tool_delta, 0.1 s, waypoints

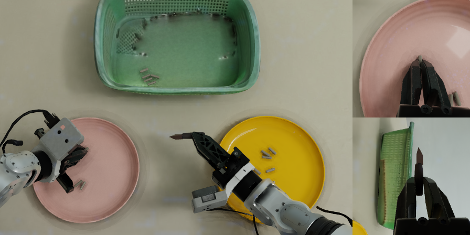R 36 827 221, -70 5 71, -1 -100 6, 11. L -176 911 218, 49 77 40, 66 -3 -75, 4. Camera 927, 0 95 30, 100 0 0

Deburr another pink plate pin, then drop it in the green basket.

R500500500500500500489 L513503489499501499496
